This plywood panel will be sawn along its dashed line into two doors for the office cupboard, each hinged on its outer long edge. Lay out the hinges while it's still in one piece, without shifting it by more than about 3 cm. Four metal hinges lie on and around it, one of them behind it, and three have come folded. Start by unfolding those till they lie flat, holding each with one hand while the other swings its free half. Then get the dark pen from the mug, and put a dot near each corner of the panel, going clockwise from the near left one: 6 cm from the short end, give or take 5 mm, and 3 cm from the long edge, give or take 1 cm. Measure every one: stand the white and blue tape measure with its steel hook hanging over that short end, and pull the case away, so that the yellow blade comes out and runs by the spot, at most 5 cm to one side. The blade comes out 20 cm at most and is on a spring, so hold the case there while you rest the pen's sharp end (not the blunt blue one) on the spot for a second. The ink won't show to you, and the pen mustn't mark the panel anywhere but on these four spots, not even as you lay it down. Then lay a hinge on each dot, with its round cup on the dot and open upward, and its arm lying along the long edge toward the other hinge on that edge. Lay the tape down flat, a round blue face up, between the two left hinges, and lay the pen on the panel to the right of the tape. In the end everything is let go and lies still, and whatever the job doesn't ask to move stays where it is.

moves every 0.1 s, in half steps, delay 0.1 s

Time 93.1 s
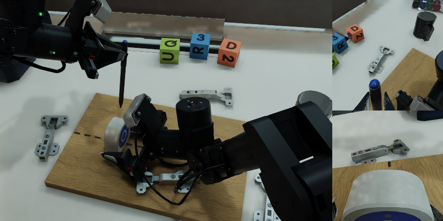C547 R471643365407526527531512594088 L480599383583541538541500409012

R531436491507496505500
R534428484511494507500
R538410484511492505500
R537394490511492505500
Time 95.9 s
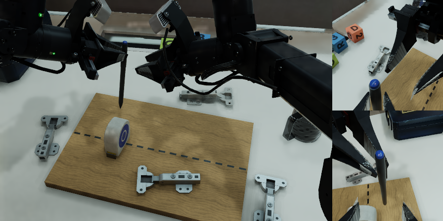C547 R485604379412538528534510594041 L480600383583541538542500409012

R464528518
R470524519
R476520519
R482522516
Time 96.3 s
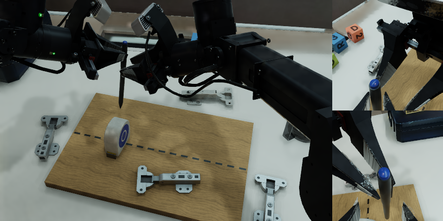C547 R478607380412538527534510594041 L480600383583541538542500409012

R485526514
R493516511
R499504510
R501500510500504500460
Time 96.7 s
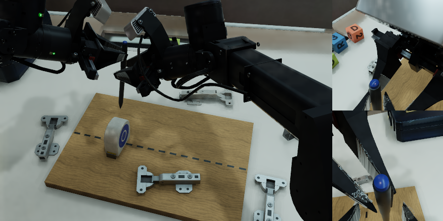C547 R476608381412538528534510594041 L480600383583541538542500409012

R503506508498504498460
R503510506498504498474
R500510502498500498491
R500510502498500498491
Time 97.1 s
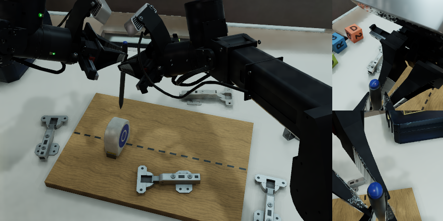C547 R477608382412538529535509593010 L480600383583541537541499409012

R500510502498500498491
R500510500
R500510500
R500510502
R500508502
R500508502
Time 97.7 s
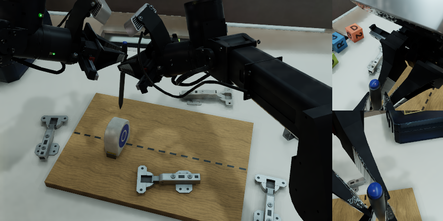C547 R476608382412538528534510593010 L480600383583542538542500409012

R502506500
R502506500
R502506502
R502506500
R502504500
R502504500
hold
R502504502
L502496502
L502496500
L500496500
L500496502
L500496502
L502496500
L502496500
L500496500
L500496500
L500496500500500500529
L500496500500500500529
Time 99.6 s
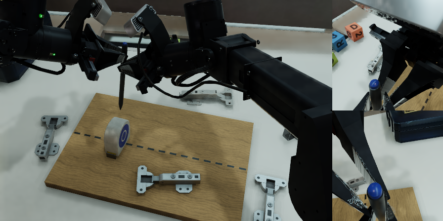C547 R477609382413540529536510593010 L480600383583542538542500409018

R498496498 L500500498500500500521
R491476495505494508491 L497516492492500503500
R492474497507494509491 L497520494492500503500
R494478497507496507491 L498514496494500503500
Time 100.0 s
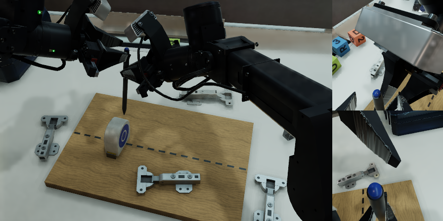C547 R477612382414542529537512592010 L480598383583540539542501409039

R498484498 L500510496
R500488498 L500508498
R500494498 L500506500
R500496500 L498496498
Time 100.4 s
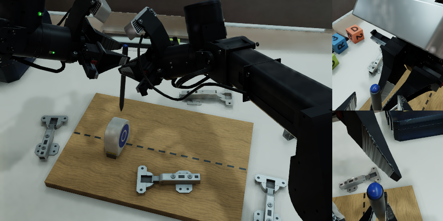C547 R477610382412539529535510593010 L480599383583541538542500409039

L494486497502500498500
R502494500 L481478490
R504486500 L470470483
R528478503502504498491 L460486480500504504500
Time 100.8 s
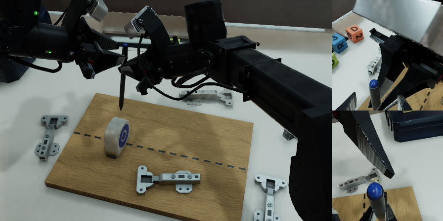C547 R477609382412539529535510593010 L477597381583541538542500409039

R551472508504508496491 L459508478497510510500
R589470518503516494491 L467544475494528521540
R616478525501520490491 L479560472495546529540
R628484530501524488491 L488588467491562529535
